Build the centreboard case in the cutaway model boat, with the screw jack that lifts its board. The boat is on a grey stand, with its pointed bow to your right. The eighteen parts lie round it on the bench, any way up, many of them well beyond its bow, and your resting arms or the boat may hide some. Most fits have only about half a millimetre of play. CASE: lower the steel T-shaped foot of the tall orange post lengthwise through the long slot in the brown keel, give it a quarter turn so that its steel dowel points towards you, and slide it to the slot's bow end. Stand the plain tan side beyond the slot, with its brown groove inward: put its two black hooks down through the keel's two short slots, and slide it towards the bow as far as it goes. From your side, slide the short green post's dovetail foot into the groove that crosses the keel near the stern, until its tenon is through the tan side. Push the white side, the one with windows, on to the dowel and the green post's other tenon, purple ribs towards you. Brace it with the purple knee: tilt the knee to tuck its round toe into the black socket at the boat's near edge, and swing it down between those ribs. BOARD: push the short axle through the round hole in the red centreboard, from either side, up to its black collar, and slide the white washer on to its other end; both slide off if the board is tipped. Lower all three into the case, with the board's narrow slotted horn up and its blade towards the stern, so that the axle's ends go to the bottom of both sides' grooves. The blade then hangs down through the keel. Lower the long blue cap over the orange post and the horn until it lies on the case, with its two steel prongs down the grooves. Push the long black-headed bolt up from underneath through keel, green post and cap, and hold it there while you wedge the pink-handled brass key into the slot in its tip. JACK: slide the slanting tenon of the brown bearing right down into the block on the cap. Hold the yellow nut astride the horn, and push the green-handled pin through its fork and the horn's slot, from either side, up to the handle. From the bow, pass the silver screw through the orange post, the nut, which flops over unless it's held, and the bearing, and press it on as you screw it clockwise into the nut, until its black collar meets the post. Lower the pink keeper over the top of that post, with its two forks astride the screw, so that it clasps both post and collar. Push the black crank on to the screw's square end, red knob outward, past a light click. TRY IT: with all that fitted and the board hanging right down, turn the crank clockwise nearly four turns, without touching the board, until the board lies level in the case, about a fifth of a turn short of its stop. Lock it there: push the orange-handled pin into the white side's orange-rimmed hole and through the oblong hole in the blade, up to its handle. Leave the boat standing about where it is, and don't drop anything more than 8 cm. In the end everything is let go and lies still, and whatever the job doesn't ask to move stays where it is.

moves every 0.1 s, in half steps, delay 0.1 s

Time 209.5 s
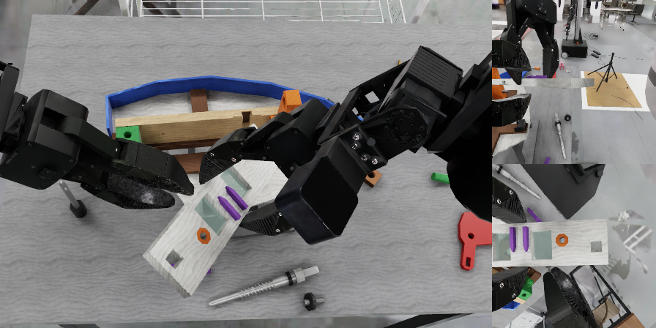C565 R504641298442581493432456559060e618598262 L496631295581558489441580493032e387605249

L515512497
L511508498
L511508496
L513508497
L513510497
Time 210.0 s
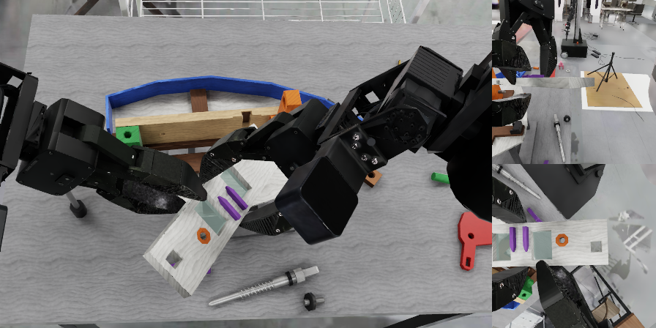C565 R504641298442581493432456559060e618598262 L499634295581558489441580493032e388606250

L509506498
L502502498
hold
L500500500500500498469
L500500500500500498469
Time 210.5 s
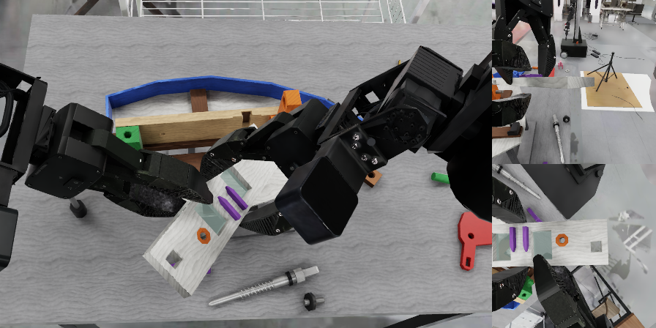C565 R504641298442581493432456559060e618598262 L501635295581558489441581493028e389607250

L500500500502500500477
L498500502502500502488
L498500502500500502488
L498500502500500500488
hold
